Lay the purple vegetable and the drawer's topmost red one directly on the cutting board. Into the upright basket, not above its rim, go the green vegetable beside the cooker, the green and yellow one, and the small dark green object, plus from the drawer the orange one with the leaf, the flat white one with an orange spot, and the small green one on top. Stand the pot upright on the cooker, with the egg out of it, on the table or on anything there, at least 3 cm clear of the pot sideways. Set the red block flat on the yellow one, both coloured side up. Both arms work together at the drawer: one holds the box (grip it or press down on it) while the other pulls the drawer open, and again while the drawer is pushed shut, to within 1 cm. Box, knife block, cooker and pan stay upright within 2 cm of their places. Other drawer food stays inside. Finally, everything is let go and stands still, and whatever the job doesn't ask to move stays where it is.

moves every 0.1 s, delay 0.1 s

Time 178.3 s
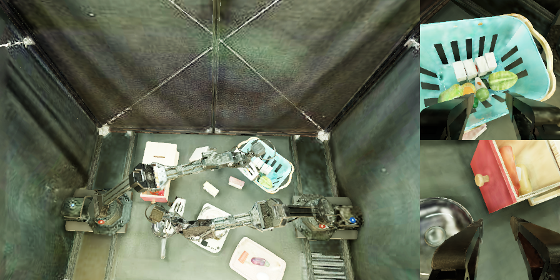C565 R454790308449567554538462584034 L553773347556582511451522584042

L474460506500497502500
L480477507500497503500
L475484509500497503500
L469487511500497504500
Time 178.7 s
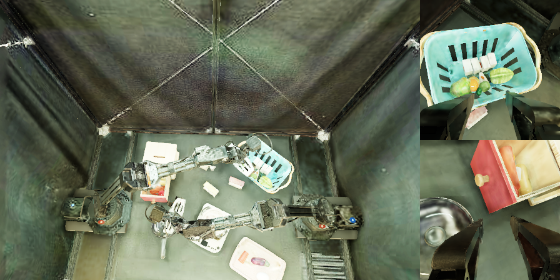C565 R454790308449567554538462584034 L545762347554583513448521583042

L463483511500496504500
L473487510500497503500
L471494510499497504500
L466497510499497504500
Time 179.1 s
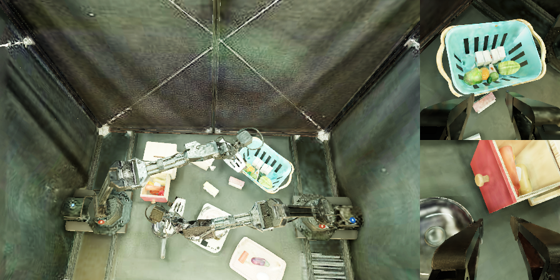C565 R454790308449567554538462584034 L535756349551585514445519581042

L460495510499497504500
L471497511500497503500
L471501510500498504500
L466504509499498505500
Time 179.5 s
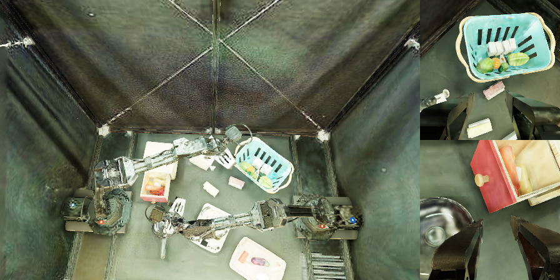C565 R454790308449567554538462584034 L523754352547587515442518579042

L459504511499497505500
L470504510500498504500
L470508510500498504460
L466510508499498505460
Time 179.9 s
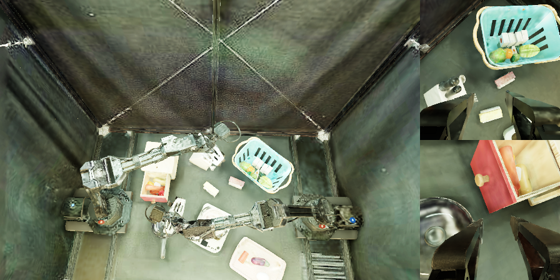C565 R454790308449567554538462584034 L511753354544588516439516577028

L461510511499497505472
L471509511500497504491
L471512510499498504500
L467514509499498505500
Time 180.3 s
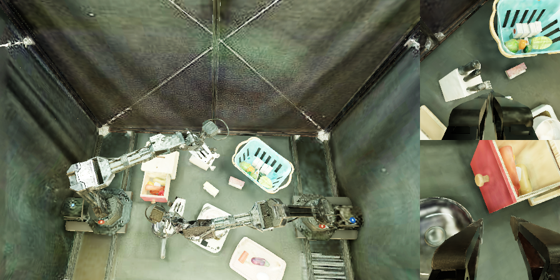C565 R454790308449567554538462584034 L499753356540590517436515575000

L461515511499497505500
L472513510499498504500
R497500501501501502466 L471516509499498505500
R495502502502502504466 L467519509499498506500
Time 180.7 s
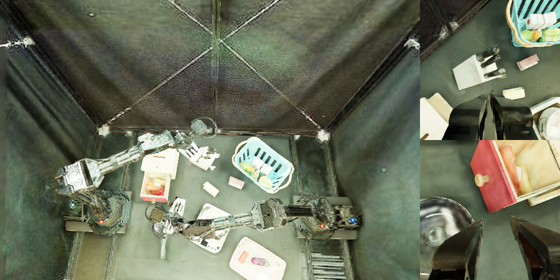C565 R454790308449567554538462584027 L489755358538591518433513574000

R493504502502503505481 L462520511499497506500
R493503500502502504500 L472516510499497504500
R492503498503502506500 L472517509499498505500
R491503497503503508500 L468521509499498506500
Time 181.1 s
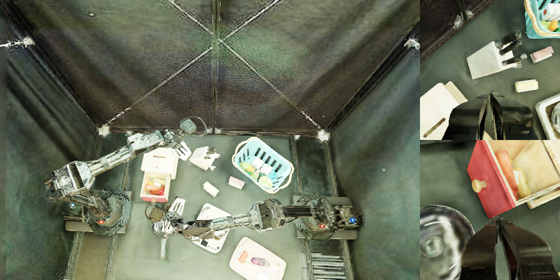C565 R452791310448563558544462581000 L476757360534592519431511571000

R489503497504504509500 L462523511498497506500
R492502495503502507500 L472520510499498505500
R493503496504502507500 L472521509498497505500
R493502499504502509500 L469524508498498506500
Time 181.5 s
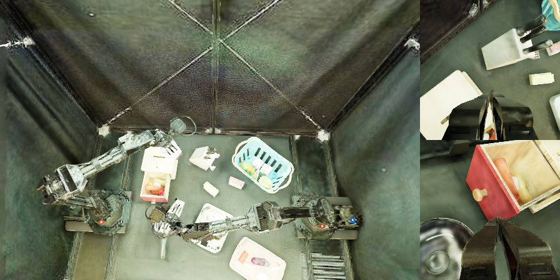C565 R449792310445555562552464578000 L465761363530593520428508569000

R493504501505503510500 L463526510498497506500
R495503500504502506500 L473522509498497505500
R495506500503501504500 L473525508498497505500
R493505503502502505500 L470529507498498505500
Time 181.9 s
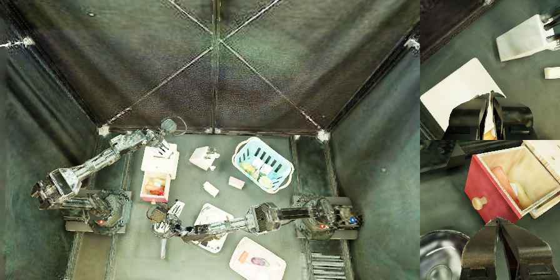C565 R447793311442548566557466575000 L455766365526594521426505567000

R491504505503502506500 L464532510498497506500
R494503505502501505500 L474525508498497505500
R497501503502500503500 L478530506497497505500
R499500502 L480533505497498505500
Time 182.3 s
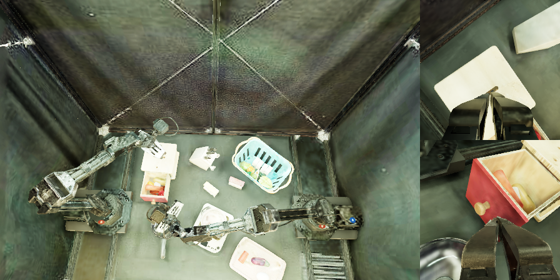C565 R445793312440543568560469573000 L445772367522595522423503564000

R500502502 L479534506498498506500
R501503502 L483530504497499505500
R501504502 L490529502497500504500
R501503502 L493528502497499504500
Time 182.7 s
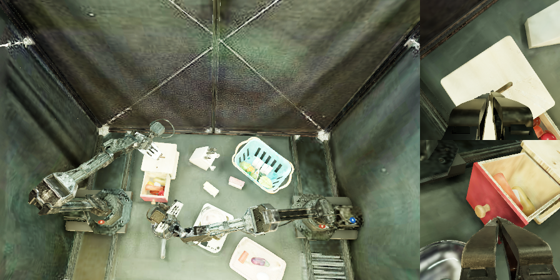C565 R445793312440542568560468573000 L440778369520595524422501563000

R501503501 L495529500496499504500
R501502501 L496523500496499504500
L496522500496499503500
L497522500496500503500
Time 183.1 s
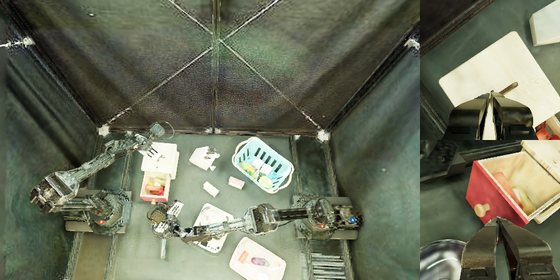C565 R445794312440542568560468573000 L439782369519595524422500563000

L497523500496500503500
L497523500497500503500
L497523500496499503500
L497520499496500503500
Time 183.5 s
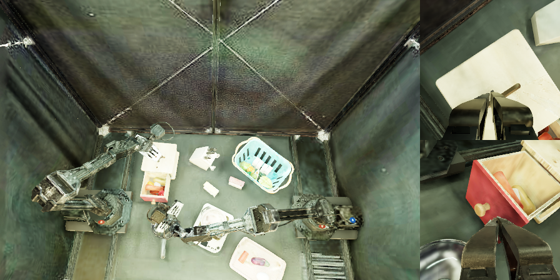C565 R445794312440542568560468573000 L440785369519595524422500563000

L497517499496500503500
L496515499496500503500
L497514500497500503500
L497514499497499503500
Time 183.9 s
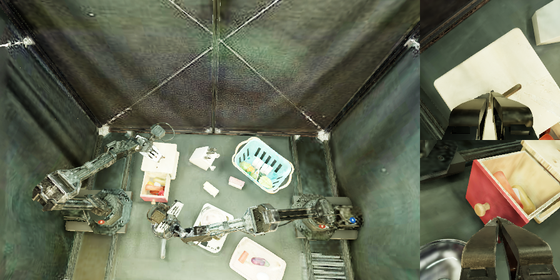C565 R445794312440542568560468573000 L439786369519595524422500563000

L497515499496499503500
L498511499497500502500
L498509499498500502500
L497509499498500502500
L498509499498500502500
L497509499498500502500
L498509498498500502500
L497509498498500503500
L498509499498500502500
L498508499498500502500
L497508499498500502500
L497509498497499502500
L498508499498499502500
L497509499498500502500
R501499511 L497509498498500502500
R502500523 L497509498497500502500
